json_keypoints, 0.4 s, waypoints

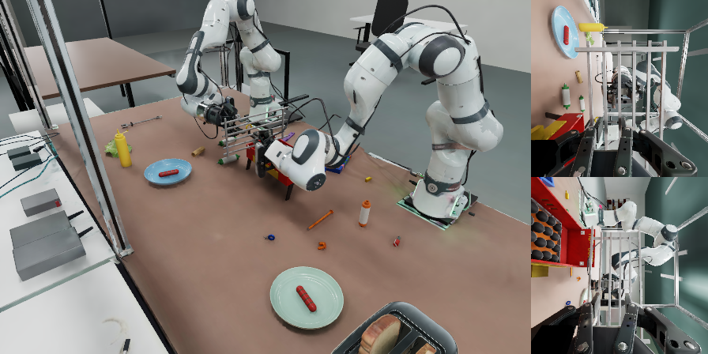R 451 -66 265, -14 99 0, 1 0 100, 41. L 439 13 241, -13 -99 -1, 1 -1 100, 29. Camera 1126 908 806, -53 -65 -55, -78 63 0
{"right": {"points": [467.8, -184.7, 264.7, 450.9, -65.8, 234.3, 451.2, -65.9, 295.8]}, "left": {"points": [454.7, 132.1, 242.3, 439.5, 12.9, 265.8, 439.1, 13.3, 217.0]}}

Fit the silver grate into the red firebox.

{"right": {"points": [460.4, -153.8, 264.7, 443.7, -34.9, 234.8, 443.9, -35.0, 295.1]}, "left": {"points": [457.3, 131.8, 241.8, 442.6, 12.7, 251.4, 442.6, 12.8, 231.4]}}
